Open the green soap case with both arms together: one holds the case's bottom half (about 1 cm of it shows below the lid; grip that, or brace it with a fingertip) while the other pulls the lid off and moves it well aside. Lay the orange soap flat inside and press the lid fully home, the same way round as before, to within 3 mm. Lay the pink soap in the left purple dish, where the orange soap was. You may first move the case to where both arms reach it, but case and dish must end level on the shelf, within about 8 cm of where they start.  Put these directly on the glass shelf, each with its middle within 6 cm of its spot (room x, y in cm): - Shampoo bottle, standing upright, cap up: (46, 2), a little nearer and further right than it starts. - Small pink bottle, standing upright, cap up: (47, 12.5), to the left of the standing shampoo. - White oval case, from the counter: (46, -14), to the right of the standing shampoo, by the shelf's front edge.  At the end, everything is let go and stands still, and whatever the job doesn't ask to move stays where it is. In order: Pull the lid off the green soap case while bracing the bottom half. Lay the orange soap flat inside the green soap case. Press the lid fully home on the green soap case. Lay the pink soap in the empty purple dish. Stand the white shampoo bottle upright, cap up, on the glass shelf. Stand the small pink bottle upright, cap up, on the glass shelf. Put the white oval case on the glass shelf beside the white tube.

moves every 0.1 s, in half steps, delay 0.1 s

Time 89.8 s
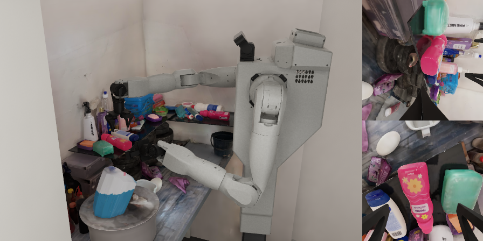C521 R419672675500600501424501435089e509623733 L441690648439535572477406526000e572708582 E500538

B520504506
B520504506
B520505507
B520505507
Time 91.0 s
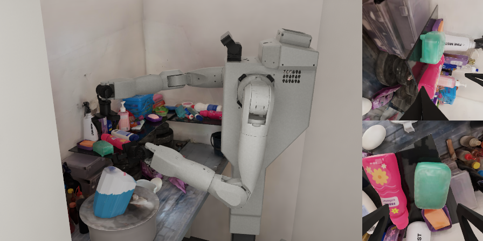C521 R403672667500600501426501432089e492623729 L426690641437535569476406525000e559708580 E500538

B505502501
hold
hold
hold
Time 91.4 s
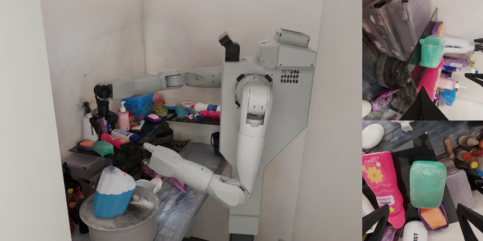C521 R401672666500600501426501432089e489624728 L424690641436535569476406525000e557708580 E500538

hold
R490528503500504500500 L485510512500500500505
R481556506500506500500 L469520525500502500500
R485548506 L474514521
R490558505502504498500e497504490 L472512521
R484560504500506500500e497504486 L469512527502504502500
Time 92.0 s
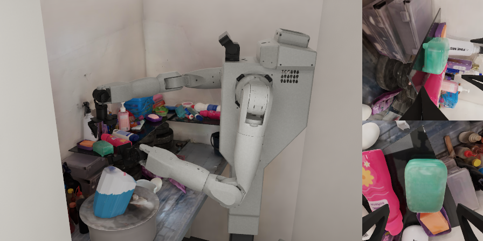C521 R399680667501600500424501435089e489626726 L420693643437535569476406526000e554707581 E500538

R487560505 L459524533e460492506
R490546499 L460520537e459490508
R496532500 L472510521500502502500
R498524500 L475508515
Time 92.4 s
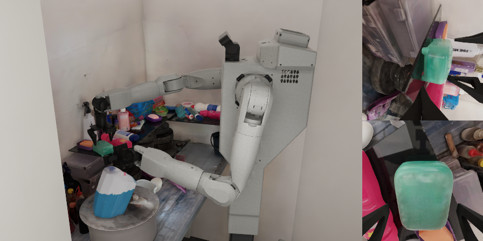C521 R397689668500600500423500437089e489628724 L414696650439534571477406525000e548706583 E500538

R500522500 L475510515
R500522502e498496500 L478514518498502500500
R500516500e498492500 L486504516
R498510500 L490500517
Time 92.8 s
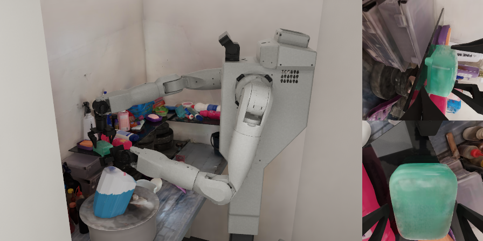C521 R397694668501600501423501436089e489628724 L409699651438534571477406526000e544705583 E500538

R494506499 L489502513
R496508498 L490506515
R498508498500500500495 L490502515
R498504500500500500495 L490502517
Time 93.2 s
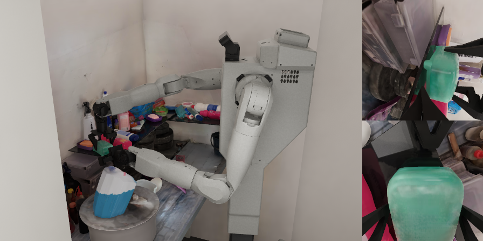C521 R397695668501600501423501436088e489629723 L407699653439534571477406526000e542704584 E500538

R498502500500500502490 L490502517
R498502500500500502493 L493500511
R498500500500500500490 L497498506
R498500500500500500490 L498498504
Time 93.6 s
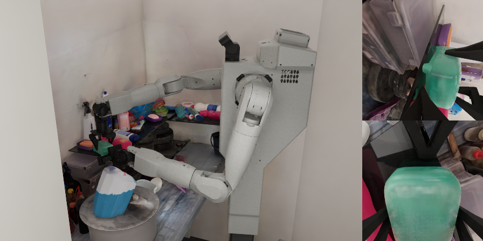C521 R397695667501600500423501436078e489629723 L406700655439534571478406526000e541704586 E500538

R498500502500500500495
R498502502500500500495
R498502502500500500495
R498502502500500500505
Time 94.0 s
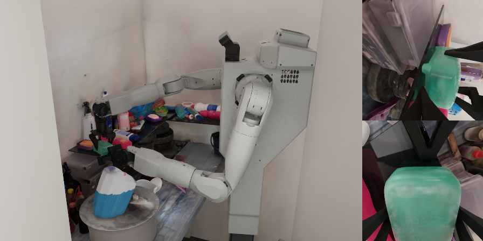C521 R397695668501600500423501436077e489629723 L406700655439534571478406526000e541704586 E500538

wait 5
R502500498 L498500502
R504500496 L495500507
R505500491 L493502509
R507500491 L493502511
R505500493 L494500505
R504500496
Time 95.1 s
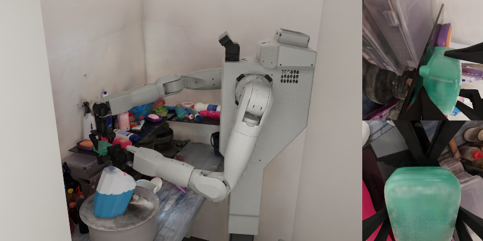C521 R397695667500600501423501436077e489629723 L405700657439534572478406526000e540703587 E500538

R504490496
R504478498 L498500502
R502472500
R504472500
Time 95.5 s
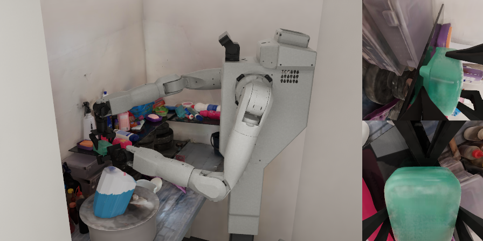C521 R397694667500600501423500437077e489628724 L405700657439534572478406526000e539703587 E500538

R500468498
R498470498
R500450500 L498500500
R502428500
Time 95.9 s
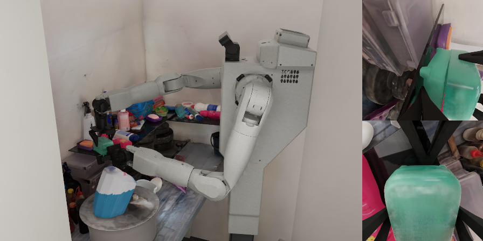C521 R398689667501600501423502437077e488626724 L404700657439534571478406526000e539703587 E500538

R498434498 Le495500490
R505442524 L500500502e495500488
R521454546e516462559
R519464548e516464555 L499502494
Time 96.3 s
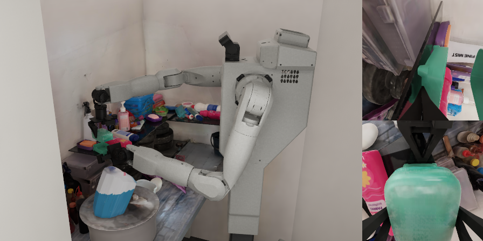C521 R399677667500600500424500435077e488620727 L405699660439533572478406525000e539703587 E500538

R521480564 L499502494
R527482564 L498502496
R537486568
R522490556
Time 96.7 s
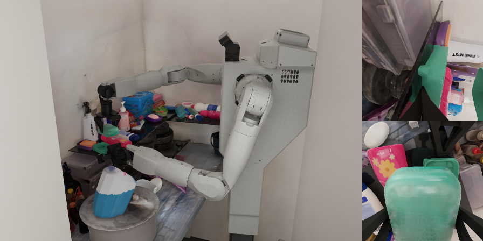C521 R405674677501600500424501435077e493617738 L404700659439534572478406526000e539703587 E500538

R522488558
R528486559
R539482564
R524486554
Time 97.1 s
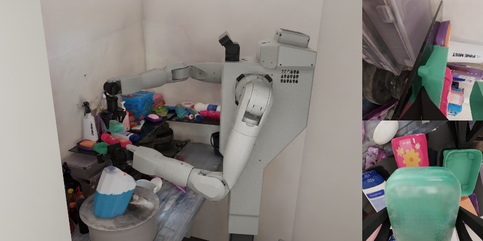C521 R410672687501600500424501435077e498616749 L404699660439534572478406526000e538703587 E500538

R523488560
R531486561e538482552
R539484564e544480558 L498502500
R524484552
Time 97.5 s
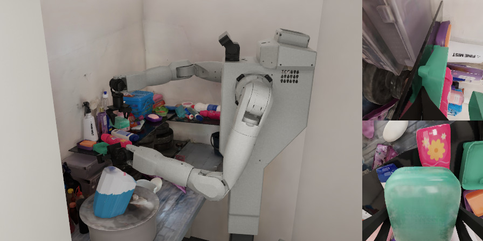C521 R416670697502600500424502436077e505614758 L404700659439534572478406526000e538703587 E500538

R522486556 L507486491
R530488559 L516470482
R537486564 L522462476
R524490552 L516476482
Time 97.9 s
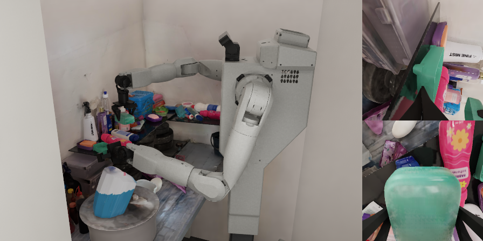C521 R422668707501600500424501436077e511612766 L405696657439534572478406525000e539703586 E500538

R509494531 L513484491490504503514
R503496508 L509476493481506506507
R499496494 L500466500471510513508
R500498496 L489456509466512518500
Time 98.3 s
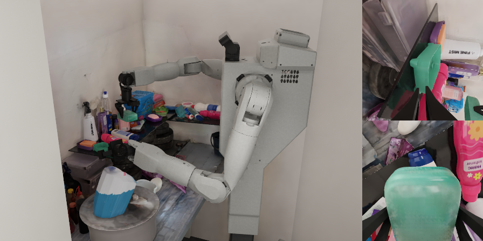C521 R424668714501600500422501437077e516611770 L408693655440538570480408534008e538703583 E500538

R498498498 L483460514464512518511
R498496498 L483460514464512520508
L485464512464512518512
L485466510464512518508
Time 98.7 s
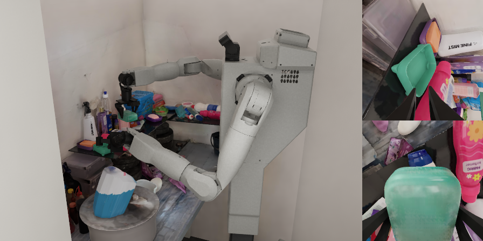C521 R424668713501600500423501437077e516611770 L405686658441548565494418556019e529699579 E500538

L483464510464512518512e436462465
L483466512462512518508e433456461
L475468509462512518511
L469472509462510518508
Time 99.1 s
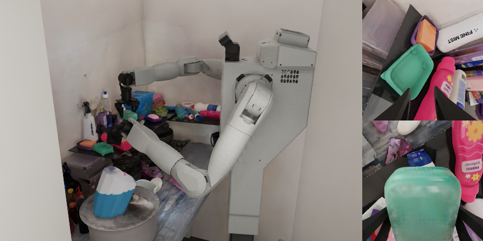C521 R424667713501600500423501437077e516611770 L404681662441557557510435575032e518692574 E500538

L470482519464510518511
L473488531463512516507e434446487
L467496534463512516510e432440489
L457498529460512518507
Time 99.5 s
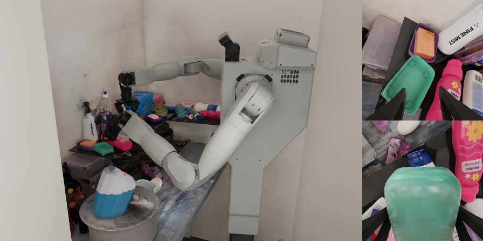C521 R424667713501600500423501437077e516611770 L400680668439564547522457588045e507684573 E500538

L452492523464510518510
L463492526473508515507
L475498527479506510500e458454506
L491500525488506505500e468462497
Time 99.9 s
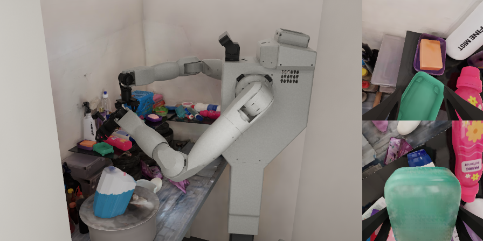C521 R424667713501600500423501437077e516611770 L391680670434566535530482593056e497674574 E500538

L490500517490504505507
L479490506491502507507
L481498508487502507500
L492500515488504505500e476468501
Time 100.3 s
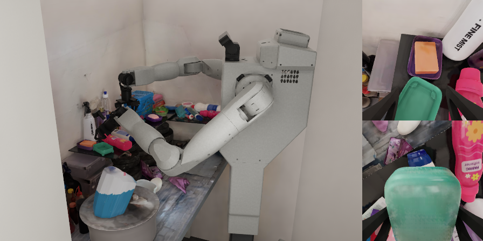C521 R424667713501600500423501437077e516611770 L389681674432567532533489594062e492669575 E500538

L494502517490504503500e476466499
L487494513490504505500
L483488508493502507500
L491494507494502505500
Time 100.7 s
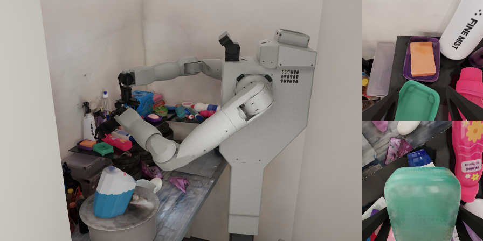C521 R424667713501600500423501437077e516611770 L388682677432567529536497593062e489664576 E500538

L501502508e494492501
L505504506
L504504504
hold
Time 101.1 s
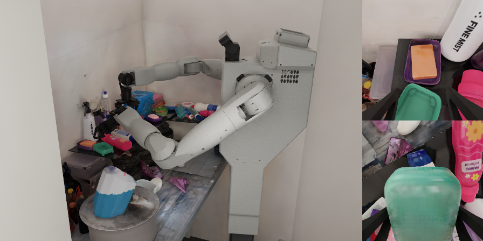C521 R424667713501600500423501437077e516611770 L388682678431567528537500593062e487663576 E500538

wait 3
L477514511497496492500
L452530521494492485500
L460524518497494488500
L472512535499498490500
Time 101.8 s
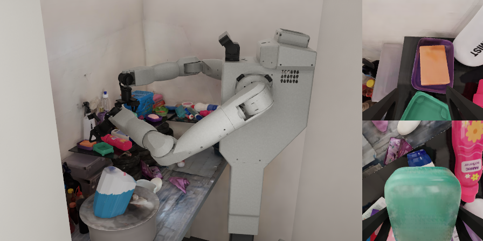C521 R424667713501600500423501437077e516611770 L381687676434571522532500595062e486660581 E500538

L471518531497498488500e477460551
L462524518495494488500e477456553
L470512517
L475508515
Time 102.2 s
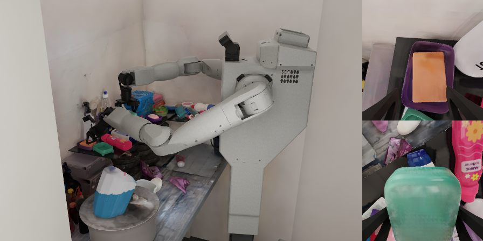C521 R424667713501600500423501437077e516611770 L375691681439577520531499595062e482654590 E500538

L485516510
L490518505
L494516505498498500495e492484505
L496516504498500500495e492484503
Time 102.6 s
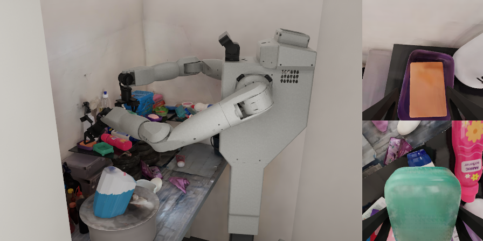C521 R424667713501600500423501437077e516611770 L372693683439576520530499595062e482652594 E500538

L496506504
L494508497
L496516498
L498516498
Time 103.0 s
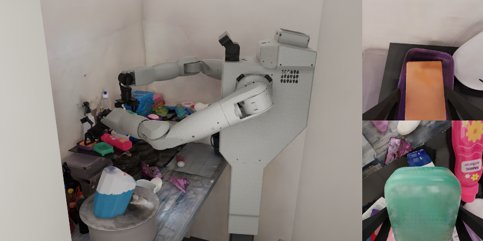C521 R424667713501600500423501437077e516611770 L372695684439576521531499595057e481651595 E500538

L498510498498498498495
L502506502500500498495e496492500
L502504504500500500490e496492498
L500498500500500502490
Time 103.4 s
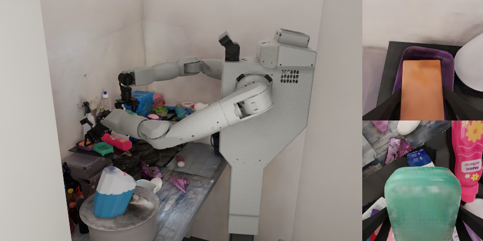C521 R424667713501600500423501437077e516611770 L372697684439577520530499595052e481650595 E500538

L500498500500500500490
L500500502500500500495
L500498502500500500495
L500500500500500500495
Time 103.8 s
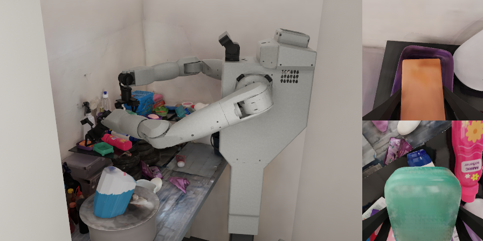C521 R424667713501600500423501437077e516611770 L372697684439577520531499595051e480650595 E500538

L500498500500500500505
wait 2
L498486500
L500474500
L498460500
L498454502
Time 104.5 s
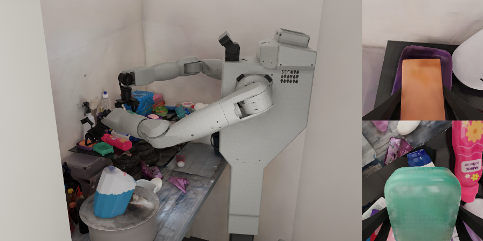C521 R424667713501600500423501437077e516611770 L373695685440577520531499595051e480649595 E500538

L506452483
L519452470500502500500
L534468462500514500500e491488412
L540486458498524502500e491482398
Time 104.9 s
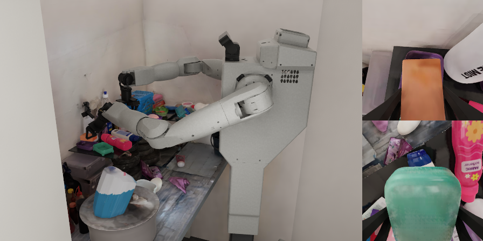C521 R424667713501600500423501437077e516611770 L376685683440577522533498594051e479648589 E500538

L545496453498532502500
L543490455500534502500
L542492459498534502500
L537494468498530502500e496456424
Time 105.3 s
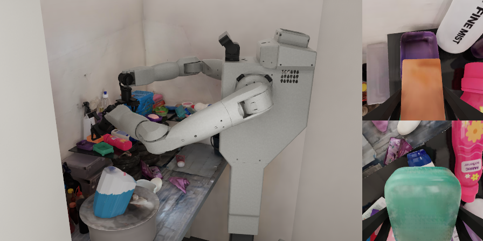C521 R424667713501600500423501437077e516611770 L386685677447577535553498585051e479645571 E500538

L529494475498524502500e493450438
L510484483500512502500
L503478488502508504500
L511488493500512502500e493464475
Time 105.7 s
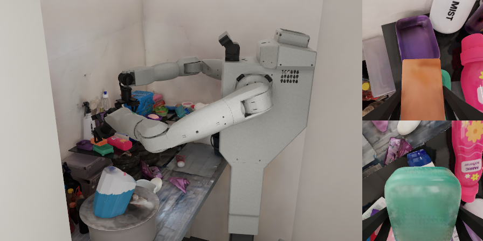C521 R424667713501600500423501437077e516611770 L391686671452577541564499577051e478639559 E500538

L520498496500514500500e493460475
L513490493500510502500
L503482488502508504500
L505488487500510502500
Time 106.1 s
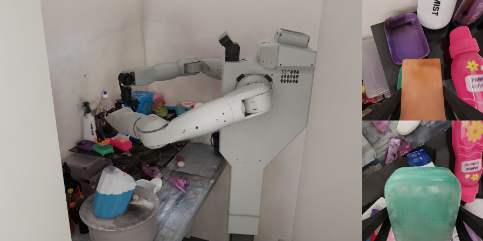C521 R424667713501600500423501437077e516611770 L395685672456577546571499570051e477634556 E500538

L509496489500510500500e498474482
L509500493500506500500e497476486
L502492496
L496488500
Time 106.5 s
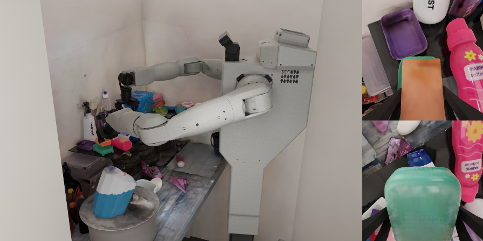C521 R424667713501600500423501437077e516611770 L397686670458577548575499567051e477630553 E500538

L496492502
L498496502
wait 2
L498514498498502500500
L500528496
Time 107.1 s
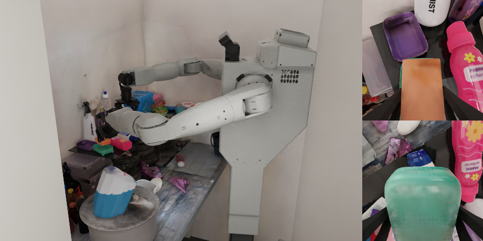C521 R424667713501600500423501437077e516611770 L397685670458577548575499566051e477630553 E500538

L497528494498502498500
L499530494
L500528496
L500524500
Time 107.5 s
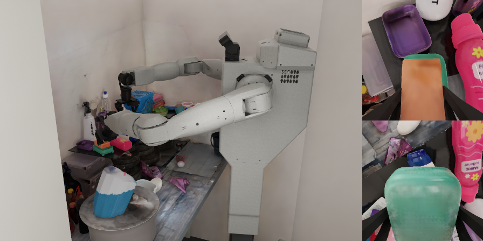C521 R424667713501600500423501437077e516611770 L396689668459577548575499566051e477630553 E500538

L502522502
L502518504
L504518504
L502520502
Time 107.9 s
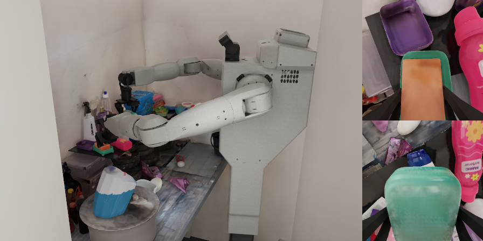C521 R424667713501600500423501437077e516611770 L396692668459578548575499566051e477632553 E500538

L502518502
L502514500498500500514e504516502
L504512500e504516502
L506514499
